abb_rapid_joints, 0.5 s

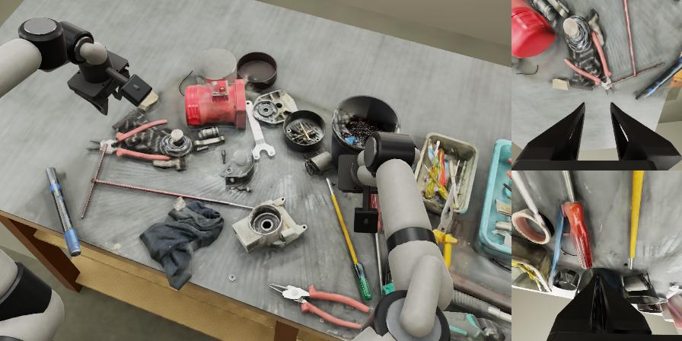R joints -76 37 -64 -69 -86 -62 -17, 558 -213 51, 36 0 -93, -25 96 -10, 6. L joints 20 151 40 -99 54 -4 -75, 505 304 137, -1 0 -100, -98 18 1, 41. Camera 4 -191 947, 48 18 -86, 35 -94 0
T_ROB_R: MoveAbsJ [-75.7,36.5,-64.0,-69.2,-86.2,-61.8,-16.6], vmax, fine, tool0;
T_ROB_R: g_MoveTo 5.9;
T_ROB_L: MoveAbsJ [19.9,150.6,40.0,-99.1,54.1,-4.1,-75.0], vmax, fine, tool0;
T_ROB_L: g_MoveTo 40.7;

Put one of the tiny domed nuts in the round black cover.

T_ROB_R: MoveAbsJ [-76.0,36.3,-63.9,-69.2,-85.6,-62.7,-17.0], vmax, fine, tool0;
T_ROB_R: g_MoveTo 0.0;
T_ROB_L: g_MoveTo 42.3;
